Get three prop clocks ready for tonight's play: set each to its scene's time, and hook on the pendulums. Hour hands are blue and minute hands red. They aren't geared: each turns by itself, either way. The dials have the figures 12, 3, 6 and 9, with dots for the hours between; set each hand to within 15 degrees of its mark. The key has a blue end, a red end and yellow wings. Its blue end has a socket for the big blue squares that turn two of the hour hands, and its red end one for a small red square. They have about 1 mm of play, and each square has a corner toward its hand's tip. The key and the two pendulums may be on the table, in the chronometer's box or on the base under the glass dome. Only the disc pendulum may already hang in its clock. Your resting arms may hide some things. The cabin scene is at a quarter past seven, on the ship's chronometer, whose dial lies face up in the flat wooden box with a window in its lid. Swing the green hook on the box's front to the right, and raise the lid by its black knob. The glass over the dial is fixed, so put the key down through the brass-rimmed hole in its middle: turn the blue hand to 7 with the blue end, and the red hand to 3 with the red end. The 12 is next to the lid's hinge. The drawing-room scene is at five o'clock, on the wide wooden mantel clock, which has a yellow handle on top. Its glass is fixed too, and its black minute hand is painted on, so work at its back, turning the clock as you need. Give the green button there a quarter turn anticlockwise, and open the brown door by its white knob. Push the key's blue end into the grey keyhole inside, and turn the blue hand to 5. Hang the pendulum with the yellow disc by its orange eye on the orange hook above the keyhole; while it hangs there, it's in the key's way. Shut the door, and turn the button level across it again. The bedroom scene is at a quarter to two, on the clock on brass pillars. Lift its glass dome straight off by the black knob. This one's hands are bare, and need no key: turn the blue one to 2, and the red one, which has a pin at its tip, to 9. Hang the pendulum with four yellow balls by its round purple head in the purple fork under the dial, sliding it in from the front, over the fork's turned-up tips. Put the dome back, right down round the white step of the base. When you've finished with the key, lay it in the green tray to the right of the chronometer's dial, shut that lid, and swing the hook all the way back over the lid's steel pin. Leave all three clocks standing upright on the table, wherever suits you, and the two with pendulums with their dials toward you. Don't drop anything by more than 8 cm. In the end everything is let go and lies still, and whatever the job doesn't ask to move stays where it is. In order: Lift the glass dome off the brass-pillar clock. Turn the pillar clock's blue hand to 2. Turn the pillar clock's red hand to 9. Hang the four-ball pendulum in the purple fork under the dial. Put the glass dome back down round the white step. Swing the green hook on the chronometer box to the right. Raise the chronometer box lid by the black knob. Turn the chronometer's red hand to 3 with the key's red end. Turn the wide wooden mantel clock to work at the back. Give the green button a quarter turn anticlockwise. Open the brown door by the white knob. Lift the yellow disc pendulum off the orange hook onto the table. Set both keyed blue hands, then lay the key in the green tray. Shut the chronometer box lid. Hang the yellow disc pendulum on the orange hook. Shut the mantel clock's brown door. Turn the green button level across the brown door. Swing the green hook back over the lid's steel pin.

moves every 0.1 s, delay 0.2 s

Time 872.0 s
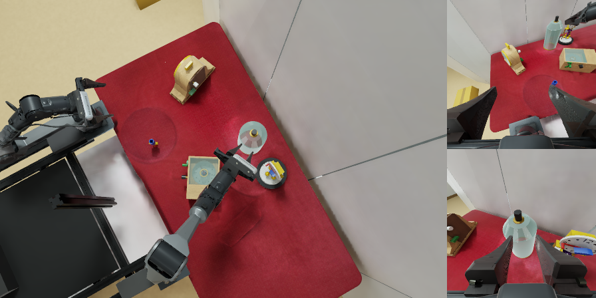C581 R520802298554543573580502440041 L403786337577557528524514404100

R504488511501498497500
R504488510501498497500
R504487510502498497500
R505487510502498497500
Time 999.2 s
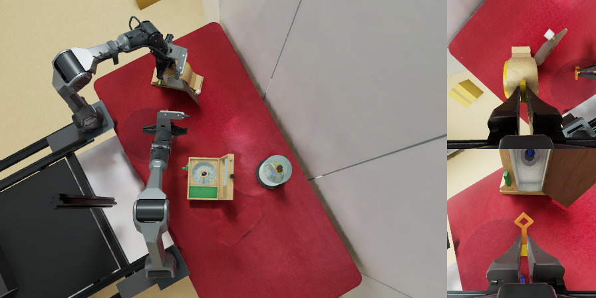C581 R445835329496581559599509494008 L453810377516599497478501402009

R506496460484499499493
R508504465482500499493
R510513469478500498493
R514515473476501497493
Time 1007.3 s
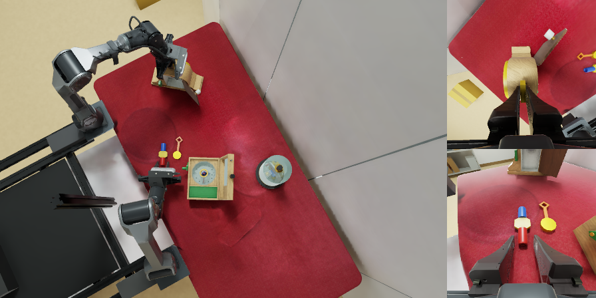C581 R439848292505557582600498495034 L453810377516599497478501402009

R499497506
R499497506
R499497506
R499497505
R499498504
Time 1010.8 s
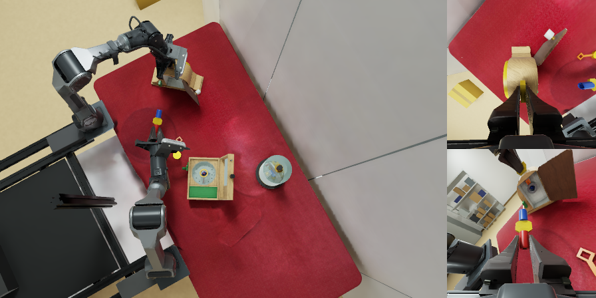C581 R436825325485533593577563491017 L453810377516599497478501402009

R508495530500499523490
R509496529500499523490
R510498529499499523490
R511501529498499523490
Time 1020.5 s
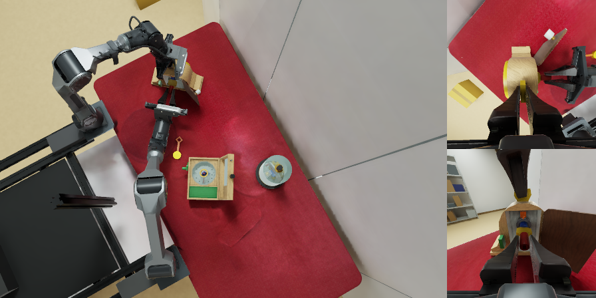C581 R449827361520509598596481482018 L453810377516599497478501402009

R500495501500499492500
R500495500
R500494500
R500495501
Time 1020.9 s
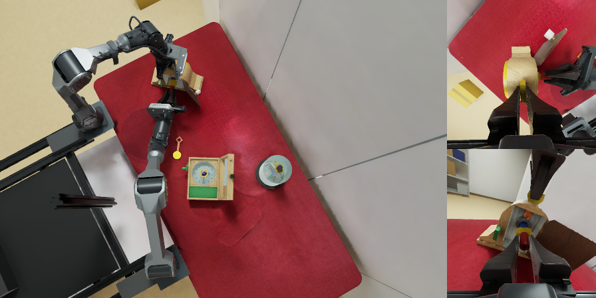C581 R450827361520508598591460485018 L453810377516599497478501402009

R500495501
R500495500
R500495500
R500496500
R500496500
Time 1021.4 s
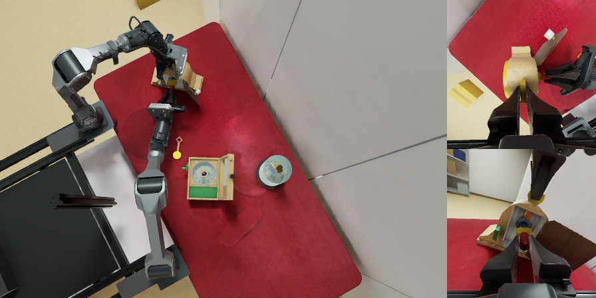C581 R450827361520508598590460485018 L453810377516599497478501402009

R500496500
R500496500
R500496500
R500497500
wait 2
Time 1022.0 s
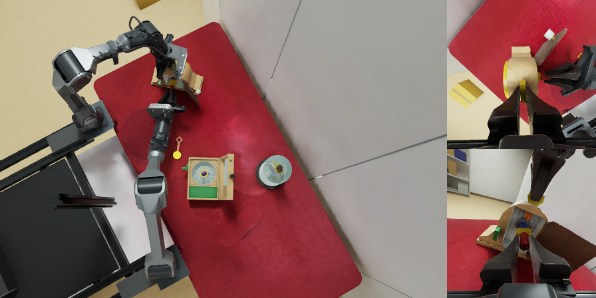C581 R450826361520508598590459485018 L453810377516599497478501402009

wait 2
R498505500500500504500
R496510499500500508500
R496506498501500508500
R498502496501500505500
R498503494
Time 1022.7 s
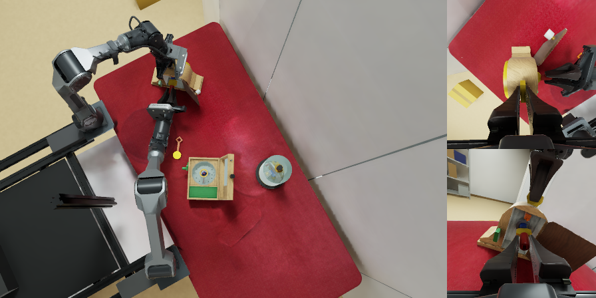C581 R449826361520507598591462485018 L453810377516599497478501402009

R498503493
R498504494
R498504494
R498505493
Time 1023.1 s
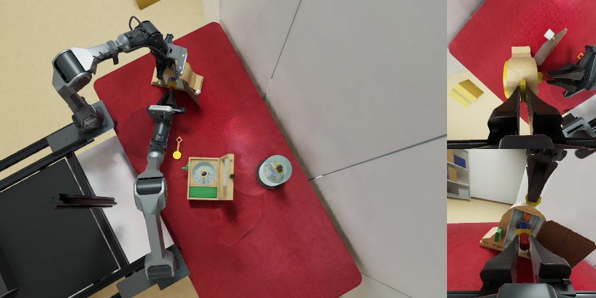C581 R449826360520506598592465484018 L453810377516599497478501402009

R498505492
R496504484
R494504478
R494506476
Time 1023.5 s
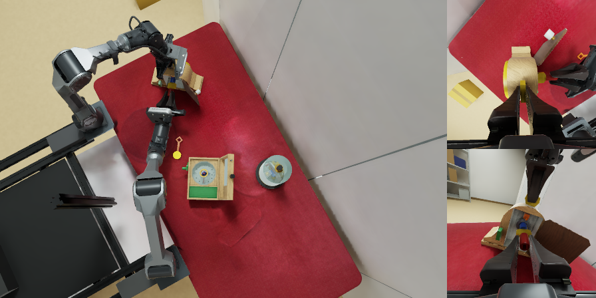C581 R449825357520506598592465483018 L453810377516599497478501402009

R492516482495499502500
R490520484494499502500
R491525485492499502500
R492527484491499502500
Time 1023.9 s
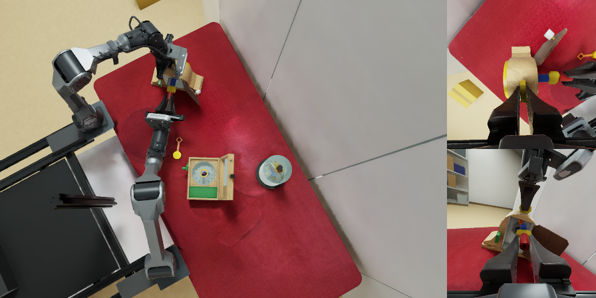C581 R449818352521499598592465480018 L453810377516599497478501402009

R493527486491499502500
R494526487492499502500
R494526487492499502500
R494526487492499502500
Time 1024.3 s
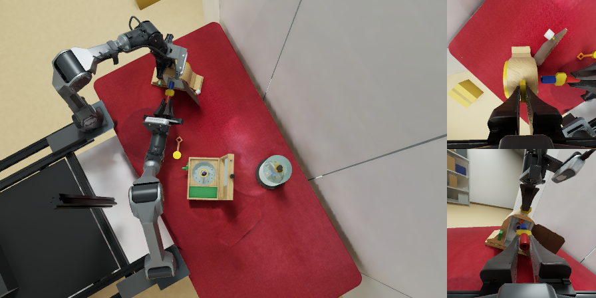C581 R448818348521500598592465481018 L453810377516599497478501402009

R493526488492499502500
R494526491492499502500
R495526494492499502500
R496527495491499502500
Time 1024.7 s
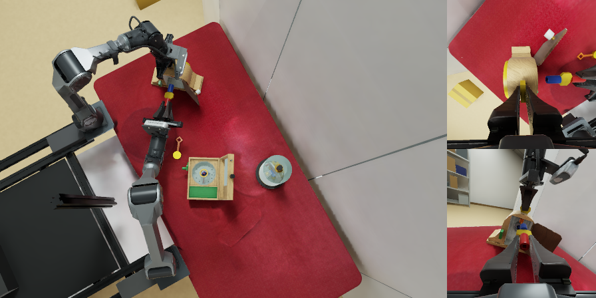C581 R447818345521499598592465480018 L453810377516599497478501402009

R496527496491499502500
R496527496491499502500
R496528496491499502500
R496526496492499502500
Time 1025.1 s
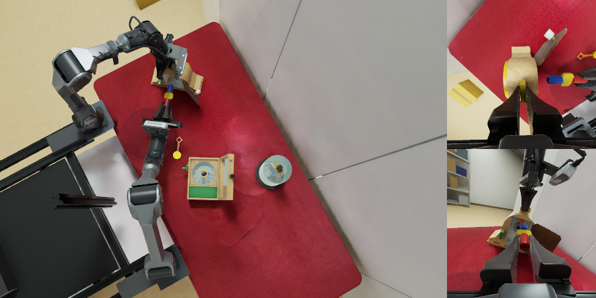C581 R447818345520499598592465481018 L453810377516599497478501402009

R497521497494500501500
R498515498496500501500
R500508499
R500503500
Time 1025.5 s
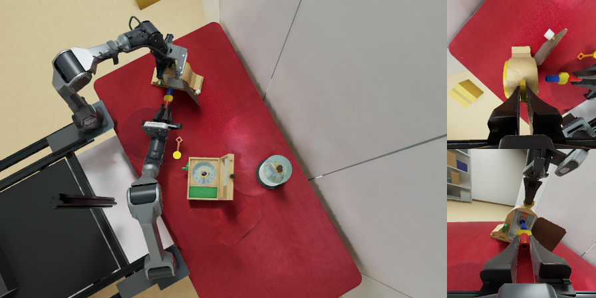C581 R446823344520505598592466483018 L453810377516599497478501402009

hold
hold
hold
hold
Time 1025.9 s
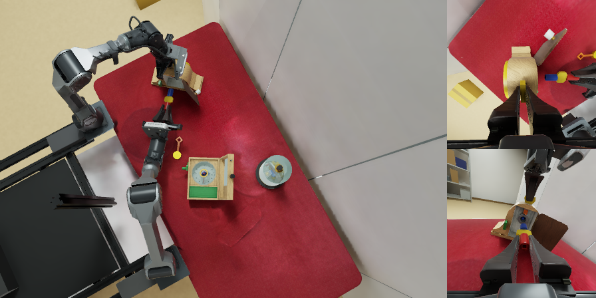C581 R446824344520507598593466483018 L453810377516599497478501402009

hold
R505496500498500507490
R509494500496500515490
R511490499494500521490
R512486498494501523490
R511485496494501523490
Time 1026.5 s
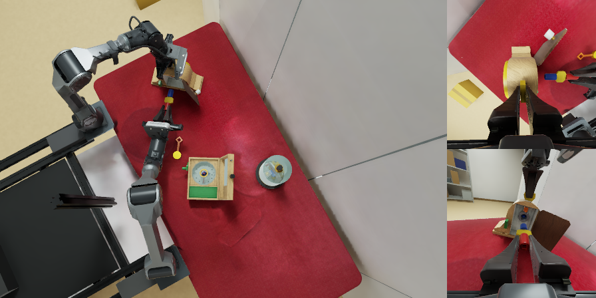C581 R447825344519514597596478484017 L453810377516599497478501402009

R510486494494501523490
R510487492494502523490
R510487490493502523490
R510487488493503523490
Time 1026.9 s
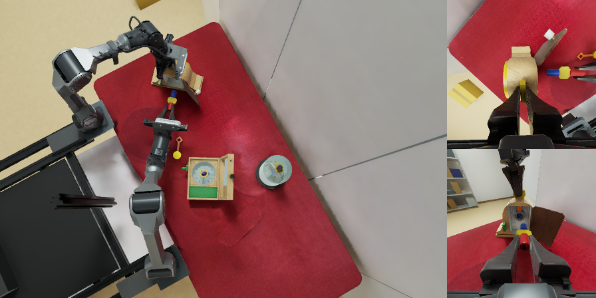C581 R451821342517526595598503482017 L453810377516599497478501402009

R510487486493504522490
R510487483492505521490
R510488482492505521490
R510488480492506521490
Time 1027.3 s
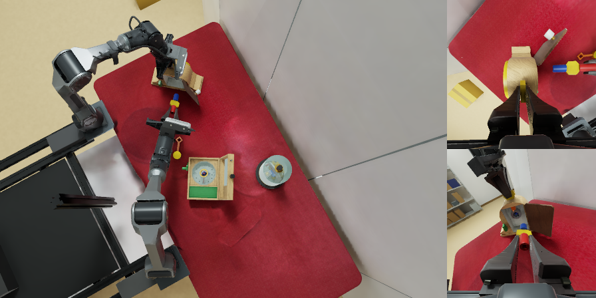C581 R453819339514537592594524476017 L453810377516599497478501402009

R510488478492507521490
R510489475491508520490
R510489473491508520490
R510489471491509519490
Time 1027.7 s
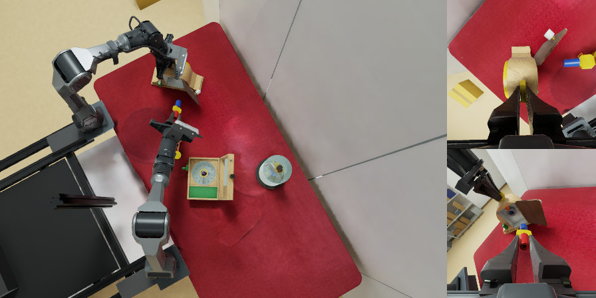C581 R457815331511550586581545463017 L453810377516599497478501402009

R511490470491511519490
R511490468490511518490
R510491467490512518490
R510491464490513518490
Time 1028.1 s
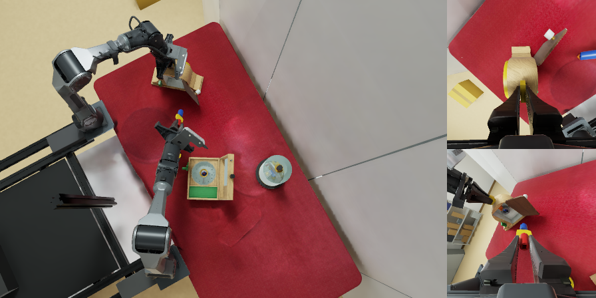C581 R459813323508560579567555451017 L453810377516599497478501402009

R509491463490514517490
R509492461489515516490
R510493460489515515490
R510493458489516514490
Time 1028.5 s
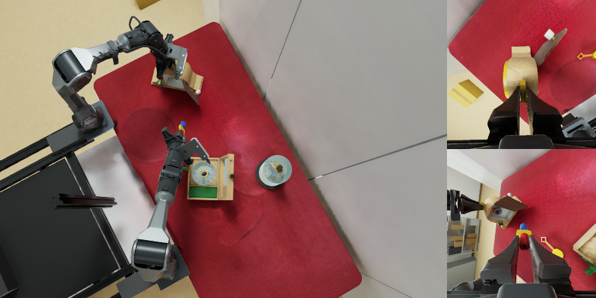C581 R462810311506572570542561433017 L453810377516599497478501402009

R509493456489517513490
R508493455489517512490
R509494454489517512490
R510497459488517511490
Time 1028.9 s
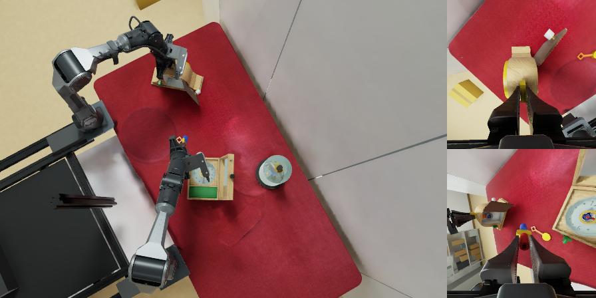C581 R465808299507579561521558422017 L453810377516599497478501402009

R510499464488517511490
R512506476486518511490
R515509486485517510490
R517510493485517509490
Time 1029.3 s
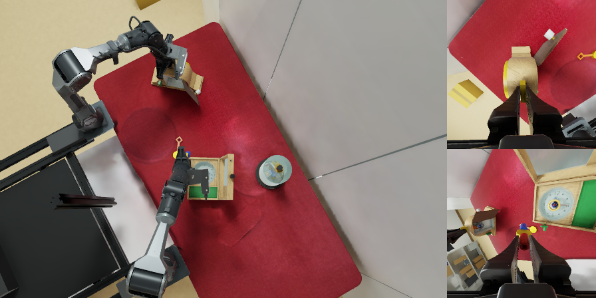C581 R467808286506589546494546412017 L453810377516599497478501402009

R517512493484517508490
R517512491484518507490
R517511490484518507490
R518510489485519506490
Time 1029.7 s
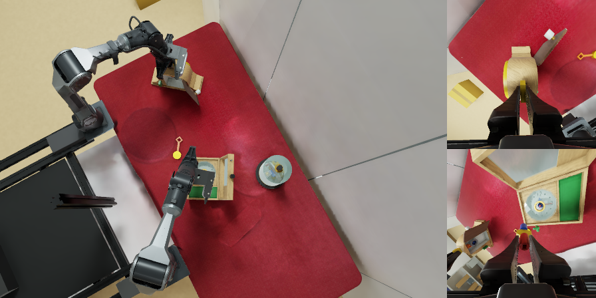C581 R472811285504595530472530409017 L453810377516599497478501402009

R517510488485518505490
R513506490489513503490
R511505490489511503490
R511504491490511502490
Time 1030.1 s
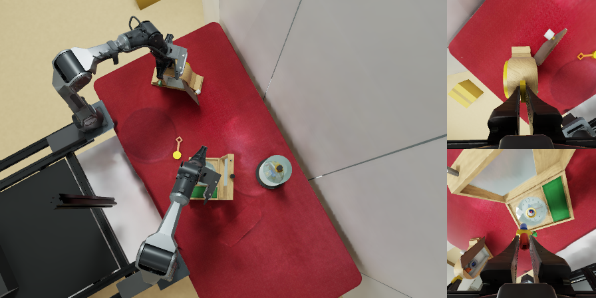C581 R477815283502599516452515413017 L453810377516599497478501402009

R511504491490511502490
R509504492492508501490
R508504492493507501490
R508504492493507501490
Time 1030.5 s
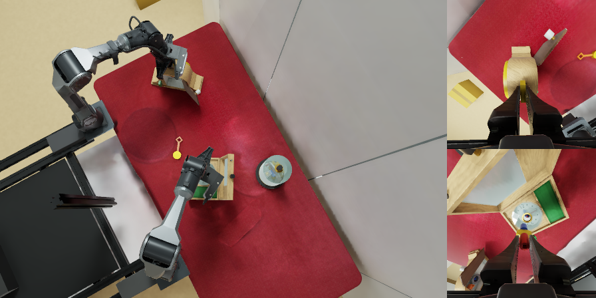C581 R479816281501600507443507418017 L453810377516599497478501402009

R509505492493508501490
R508505492494506501490
R506503494495504500490
R505500495497502500490
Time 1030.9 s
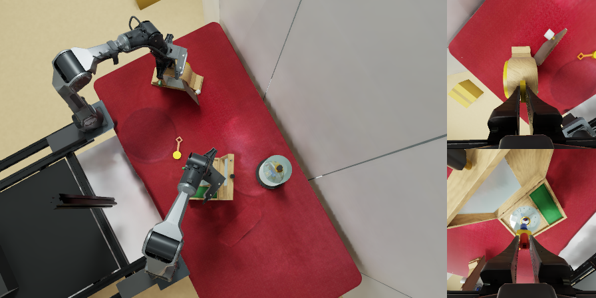C581 R481818280500600502437502423017 L453810377516599497478501402009

R504499496
R503499496
R503499496
R503499496
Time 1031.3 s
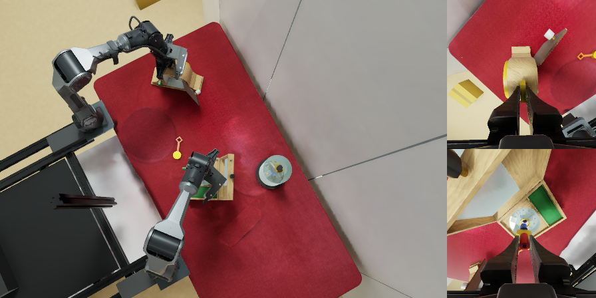C581 R481818280500600501435501424017 L453810377516599497478501402009

R503499496
R502500497
hold
hold
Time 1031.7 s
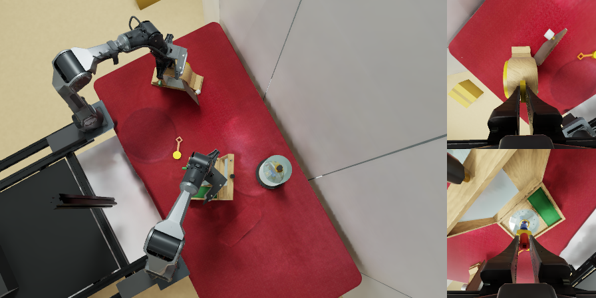C581 R482818279500600500435500424017 L453810377516599497478501402009

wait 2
R498501500
R497502501500499500490
R496503501
R497505500
R497506500
R498508500
R498509500
R499509501
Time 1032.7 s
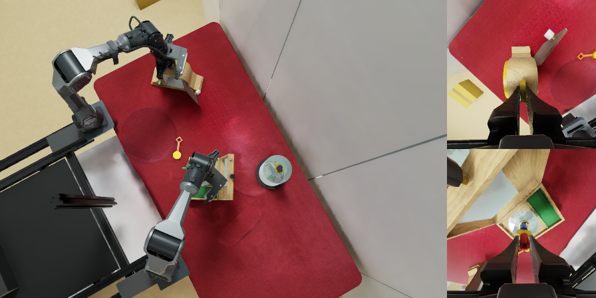C581 R482819278500600499435499424017 L453810377516599497478501402009

R499510501
R499511501
R499512500
R499513500
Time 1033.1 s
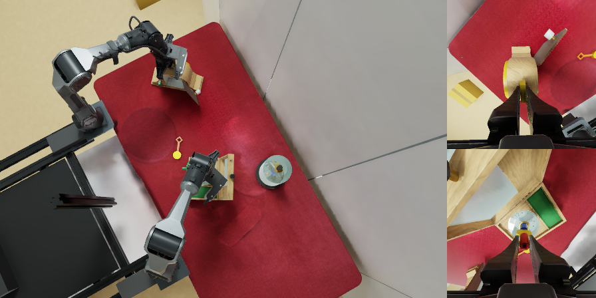C581 R482821279500600499435499424017 L453810377516599497478501402009

R499514499
R499513500
R499512500
R499512500
